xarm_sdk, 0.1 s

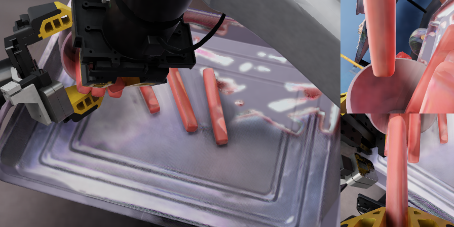R 262 89 447, 8 38 -92, 21 -91 -35, 17. L 354 144 362, 43 -90 -1, -48 -22 -85, 84. Camera -2 0 845, 48 7 -87, 3 -100 -6
right.set_servo_cartesian([262.4, 89.4, 447.1, -159.0, -8.6, 9.6])
right.set_gripper_position(150)
left.set_servo_cartesian([353.8, 143.8, 362.2, -90.7, -31.7, -153.9])
left.set_gripper_position(756)

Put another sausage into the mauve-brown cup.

right.set_servo_cartesian([291.5, 100.9, 419.2, -158.1, -7.1, 8.6])
right.set_gripper_position(124)
left.set_servo_cartesian([353.7, 143.8, 362.2, -90.7, -31.8, -153.9])
left.set_gripper_position(662)
